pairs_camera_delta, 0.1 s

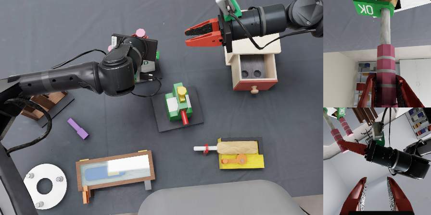R 68 -154 624, -97 15 18, -1 75 -66, 34. L -54 -184 733, 13 -52 84, -99 -17 5, 20. Camera 921, 0 -22 -98

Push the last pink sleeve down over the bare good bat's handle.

R: position x=+0 y=+0 z=+0 rotation rx=+0.0 ry=+0.0 rz=+0.0 grip=+1 | L: position x=+0 y=+0 z=+3 rotation rx=-0.1 ry=+0.1 rz=+0.1 grip=-20
